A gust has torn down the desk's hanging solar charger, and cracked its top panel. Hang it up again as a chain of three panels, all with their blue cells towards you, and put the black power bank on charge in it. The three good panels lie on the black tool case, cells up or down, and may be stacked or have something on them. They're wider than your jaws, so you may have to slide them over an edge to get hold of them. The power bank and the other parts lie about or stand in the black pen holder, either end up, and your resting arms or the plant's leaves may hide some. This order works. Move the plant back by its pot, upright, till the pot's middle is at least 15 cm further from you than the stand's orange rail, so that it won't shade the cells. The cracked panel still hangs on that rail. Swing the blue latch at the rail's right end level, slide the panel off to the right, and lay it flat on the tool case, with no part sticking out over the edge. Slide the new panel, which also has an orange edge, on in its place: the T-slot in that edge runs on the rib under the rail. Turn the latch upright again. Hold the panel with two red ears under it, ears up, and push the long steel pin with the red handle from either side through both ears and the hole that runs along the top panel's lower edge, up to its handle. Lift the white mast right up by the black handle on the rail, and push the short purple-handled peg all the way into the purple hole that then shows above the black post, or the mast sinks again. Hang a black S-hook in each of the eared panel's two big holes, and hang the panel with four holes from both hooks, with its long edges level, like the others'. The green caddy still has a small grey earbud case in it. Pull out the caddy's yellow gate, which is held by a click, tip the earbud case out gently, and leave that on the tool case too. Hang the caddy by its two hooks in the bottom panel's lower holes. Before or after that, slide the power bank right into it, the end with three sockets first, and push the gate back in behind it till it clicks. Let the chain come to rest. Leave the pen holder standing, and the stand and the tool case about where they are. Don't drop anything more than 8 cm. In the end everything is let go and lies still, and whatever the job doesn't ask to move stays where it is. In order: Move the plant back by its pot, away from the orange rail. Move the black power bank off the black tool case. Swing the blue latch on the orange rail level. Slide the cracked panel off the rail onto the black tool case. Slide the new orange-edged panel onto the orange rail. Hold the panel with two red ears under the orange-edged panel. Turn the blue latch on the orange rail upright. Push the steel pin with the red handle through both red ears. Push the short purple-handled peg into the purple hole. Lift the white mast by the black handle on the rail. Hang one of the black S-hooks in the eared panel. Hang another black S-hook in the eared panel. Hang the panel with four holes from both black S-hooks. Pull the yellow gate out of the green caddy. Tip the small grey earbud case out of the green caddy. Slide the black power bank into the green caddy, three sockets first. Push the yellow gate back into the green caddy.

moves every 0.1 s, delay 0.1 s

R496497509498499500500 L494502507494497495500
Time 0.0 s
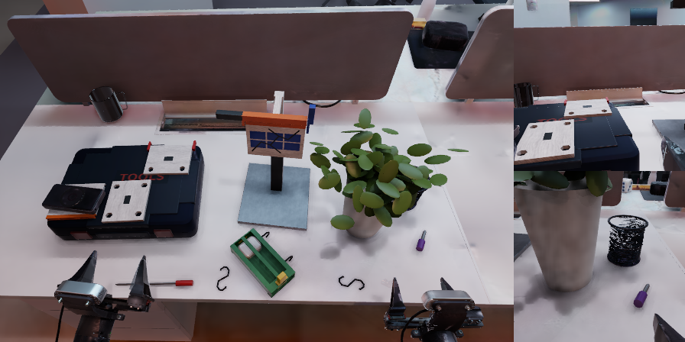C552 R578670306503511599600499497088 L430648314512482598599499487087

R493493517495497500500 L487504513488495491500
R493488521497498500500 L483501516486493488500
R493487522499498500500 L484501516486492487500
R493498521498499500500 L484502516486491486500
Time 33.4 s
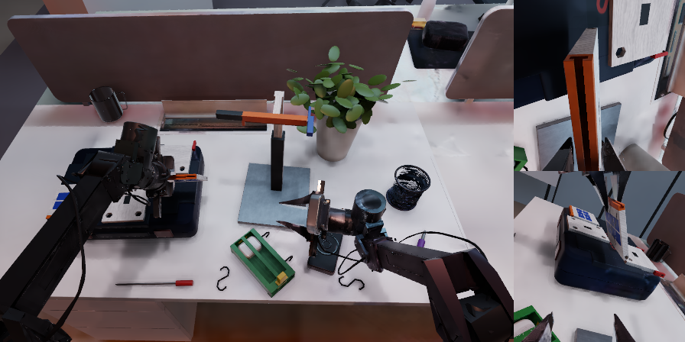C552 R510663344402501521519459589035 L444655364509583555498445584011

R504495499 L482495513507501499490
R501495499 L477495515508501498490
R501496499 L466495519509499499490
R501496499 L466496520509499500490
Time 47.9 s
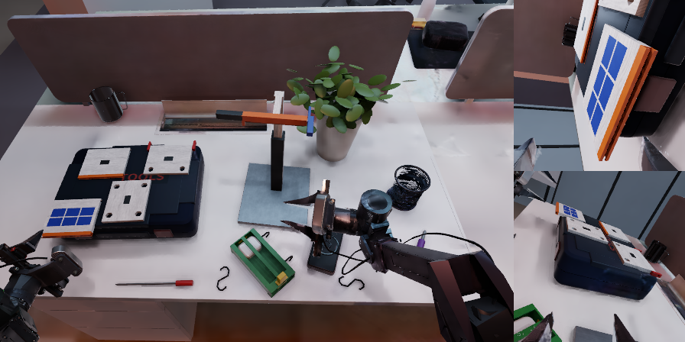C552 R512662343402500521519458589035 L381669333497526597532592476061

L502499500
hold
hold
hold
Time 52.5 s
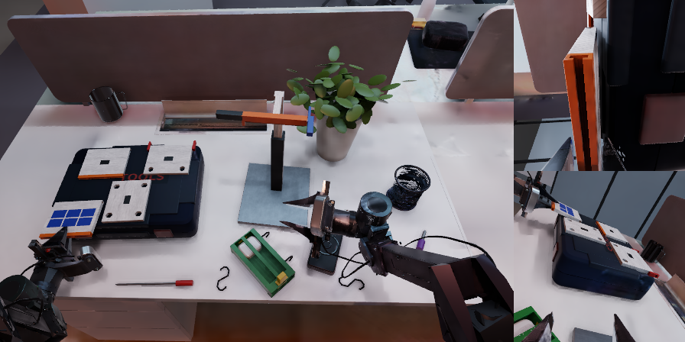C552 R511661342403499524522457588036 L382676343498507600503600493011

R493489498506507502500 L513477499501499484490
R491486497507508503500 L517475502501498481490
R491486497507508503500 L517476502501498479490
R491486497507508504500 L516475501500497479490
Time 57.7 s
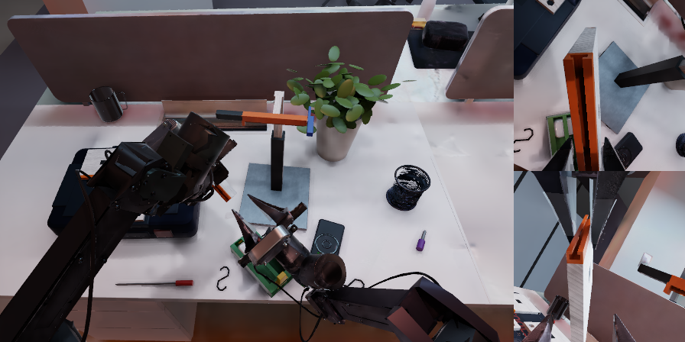C552 R490634332433453557574453549036 L474621341503577563575456550011

L499496502
hold
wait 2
R494496506
R488492510499500501500
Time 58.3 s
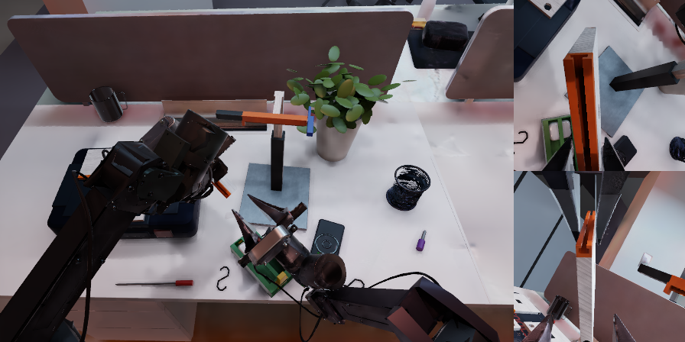C552 R490634333433452557574453549036 L474620341503576565574454550011

R487494511
R489498509
R491499508497500499500
R492499506
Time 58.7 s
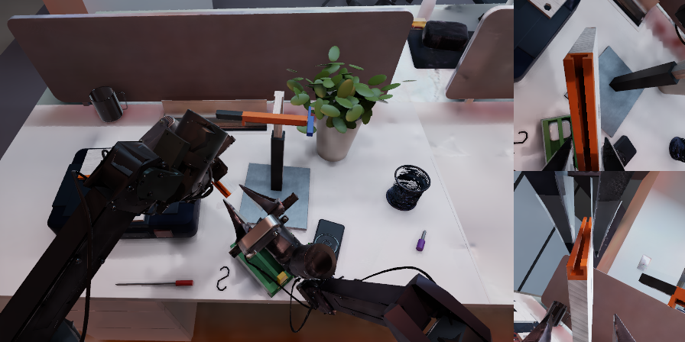C552 R486630336433452557575454548036 L474619341503576565574454550011

R493499506
R494500506498499500500
R494499506
R494499505
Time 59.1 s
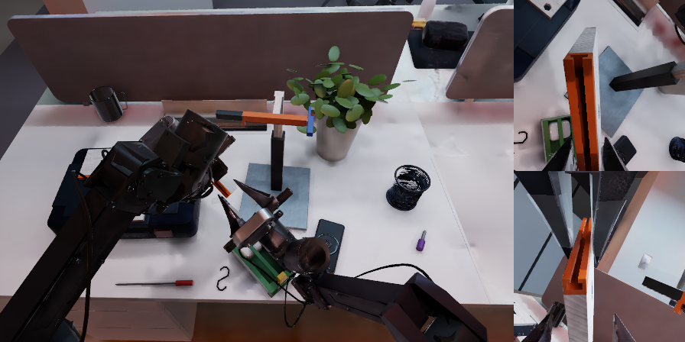C552 R483629338433452557575455549036 L474619341503576565574454550011

R496500503
R498502502
R499502501
R499502501
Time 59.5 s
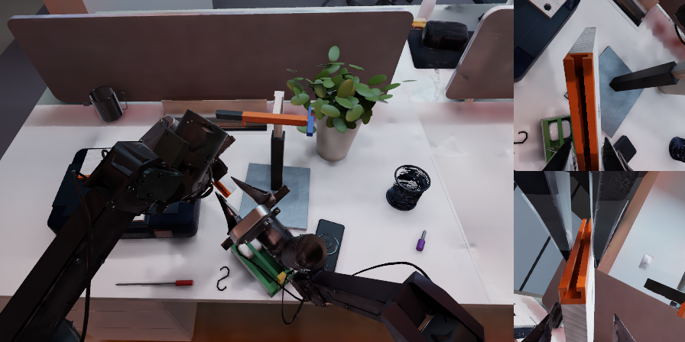C552 R482629339433452557574455549036 L474619341503576565574454550011

R499502501
hold
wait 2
R500500500499500500465
R500500500500500500465
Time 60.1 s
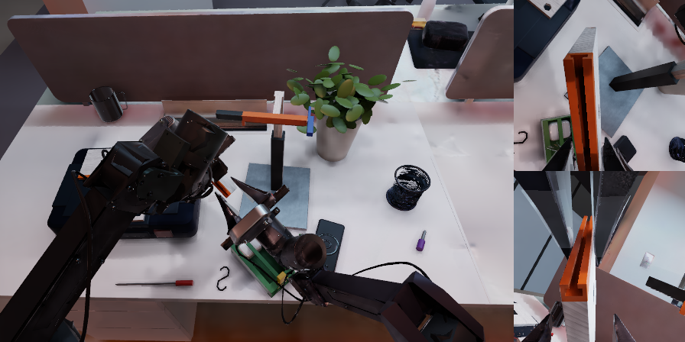C552 R482629339433453558574455550028 L474619341503576565574454550011

R500500500500500500480
R500499499500500500490
R500499499500500500490
R500499499500500500490
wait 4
L500500501500500500540
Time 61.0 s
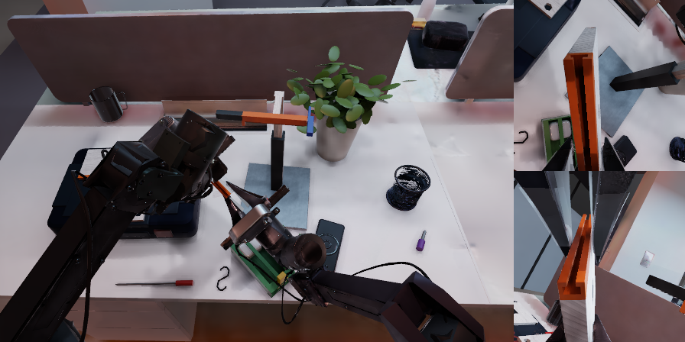C552 R482629340433454558574456550011 L474620341503576565574454550011

L500500501500500500540
L500501500500500500540
R502497500 L500503499499500501540
R514506502500499500490 L491498503499501502529
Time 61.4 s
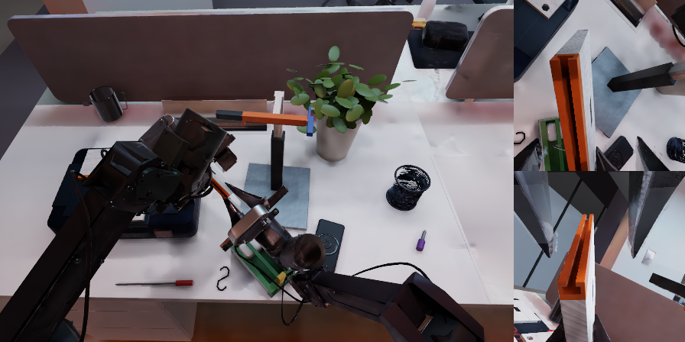C552 R482630339433455558574455551011 L474619342504576565573453550061

R525516502500498498490 L481492507499501503514
R529519503499497497490 L478492508498502504500
R529511506498495495490 L482508511496505506500
R530504509497492494490 L484522514494507508500
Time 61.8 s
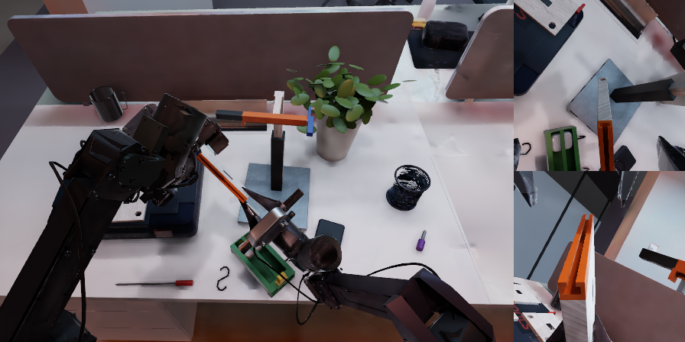C552 R491636340430459558571454553011 L467616346501575566574455550082

R533505513495491492490 L486527518495508508500
R520508509495494494490 L492515512498506505500
R518509508492493494490 L492514512498507505500
R523509509490491494490 L489518515498508506500
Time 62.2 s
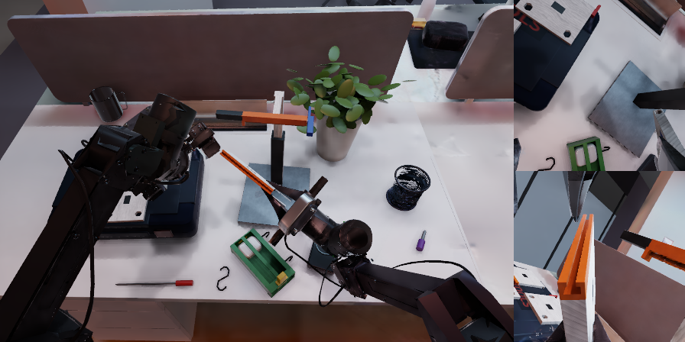C552 R502637344423467554563452561011 L462624351498579561581465548082

R533508515489492494490 L484524519497508507500
R532507515488492495490 L485524520497510507500
R530504513488490495490 L485524521497511506500
R528503511488490496490 L486525521496510506500
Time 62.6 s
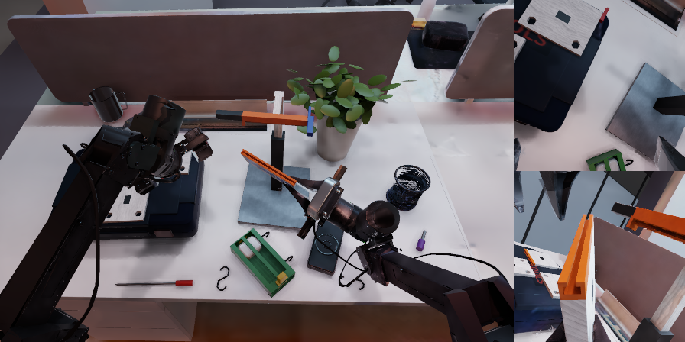C552 R514639349416479550554457572011 L455633358496581558587474542082

R528501512487491496490 L486526521496510506500
R528500512487491496490 L485526520497511506500
R528499511487491497490 L487526520497511506500
R528498511487490497490 L486525521497511506500
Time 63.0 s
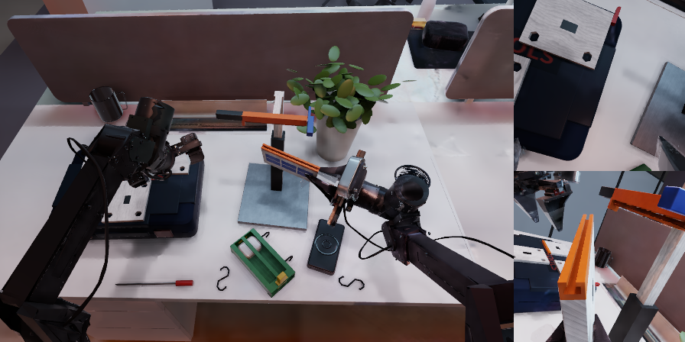C552 R526637354411489543544465583011 L449643367495583555593483533082

R528498512485490498490 L485526521497512506500
R528498511485491498490 L486526519497512505500
R527497510485490499490 L486525520497512505500
R525496509485490499490 L486525521497512504500
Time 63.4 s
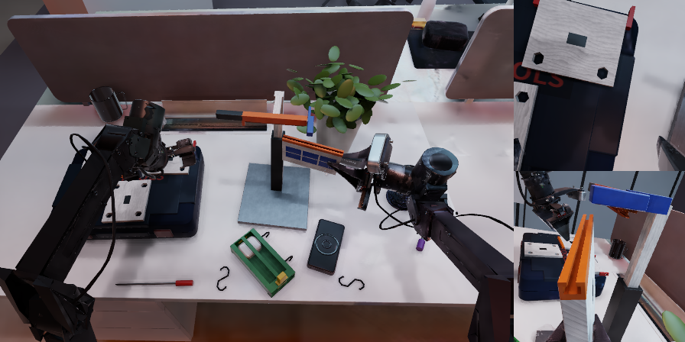C552 R538634358406496534534477591011 L442653375495585552597492522082

R523496509486491499490 L487523519497512504500
R515499505490493500490 L493513512499509502500
R512501503491494501490 L496509510500507502500
R511500504492494501490 L497509511500507501500
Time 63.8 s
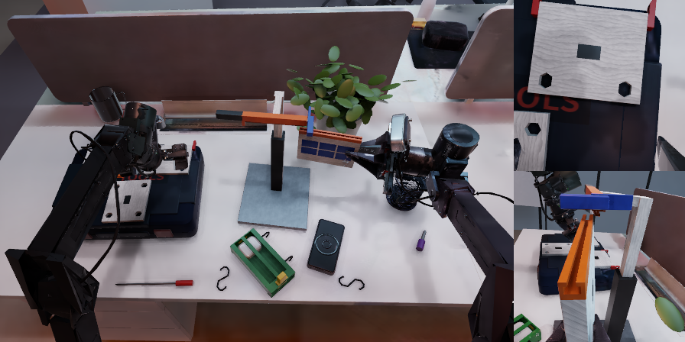C552 R546631361403500526526489596011 L436661381496587550599498512082

R511498504493494501490 L495512510499507501500
R510500504493496501490 L495510508499506501500
R508501503494497501490 L498506507500505500500
R507500503495497501490 L499505506500505500500
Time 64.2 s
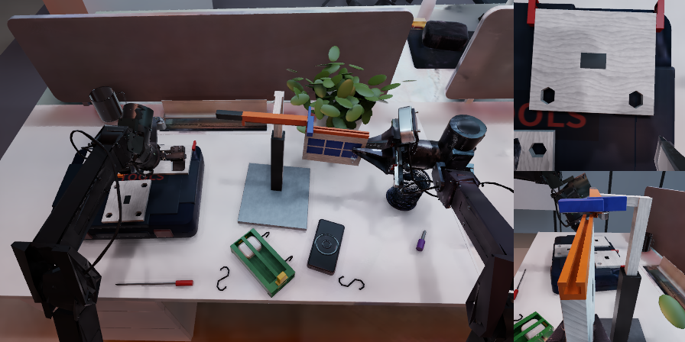C552 R549629362402500520520494598011 L434665384497587549600500507082

R507501503495497500490 L500504506500504500500
R507501503495497501490 L500504506500504500500
R506501503495497501490 L499505505500504500500
R506502502496498501490 L499505504500504500500
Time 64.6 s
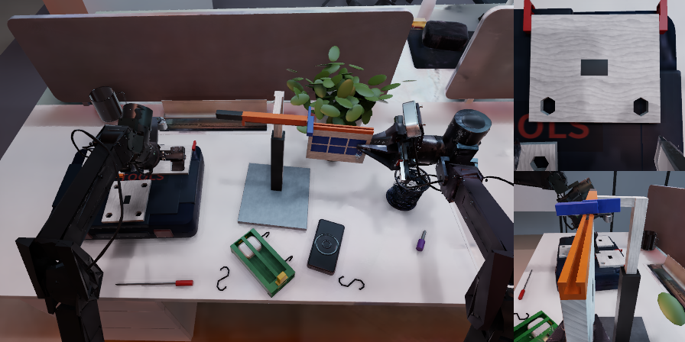C552 R551628363401501517517498599011 L433667386497587549600501503082

R504502501497499501490 L501502503
R503502500 L503501502
R501503501 L503500501
R501503500 L503500500
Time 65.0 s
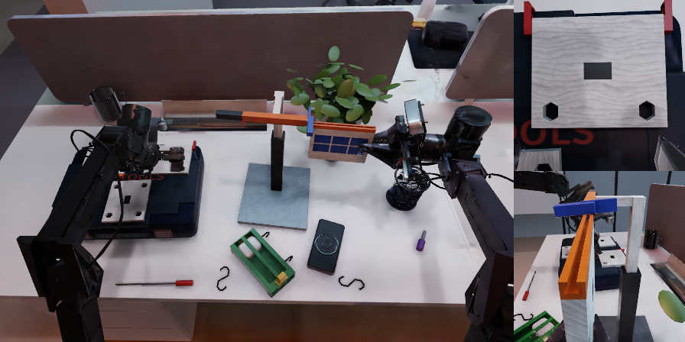C552 R552628364401500516516501599011 L432667387497587549600502501082

R502502500 L503500500
R501502500 L503500500
R501502500 L502500500
hold
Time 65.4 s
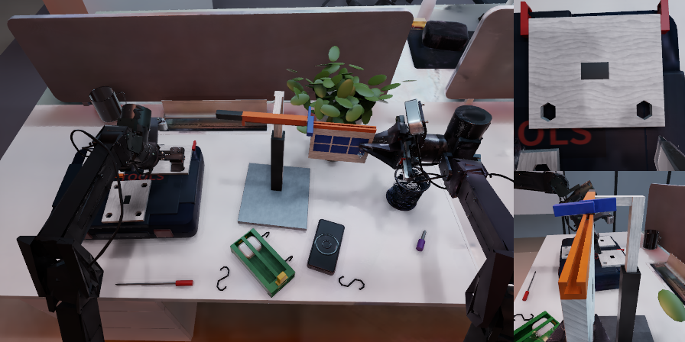C552 R552629364401500516516501599011 L433667387499587549600502500082

hold
hold
hold
R499500500 L500509504497500499500
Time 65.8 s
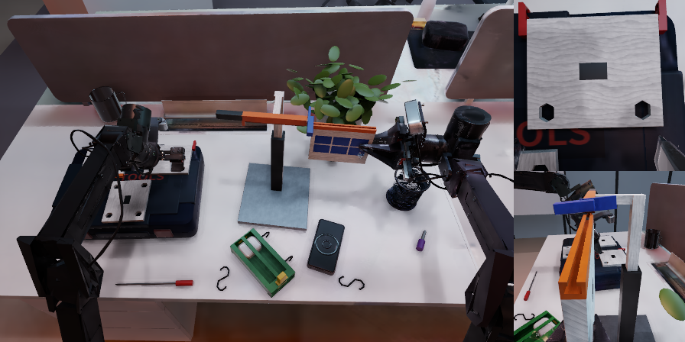C552 R552629364401500516516501599011 L433667387499587549600501500082

R498500501 L500515507494500499500
R497500501 L500519505492500500500
R497501501 L500512500495500500500
R497501501 L500508500496500500500
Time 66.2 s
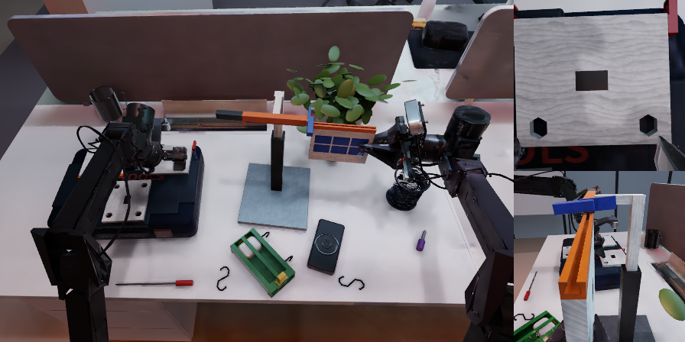C552 R552629364401500516516502599011 L433672390499590544600501500082

R497500501 L501507502497500500500
R497500501 L500510501496500500500
R497501501 L500510500496500500500
R497501502 L500507500497500500500
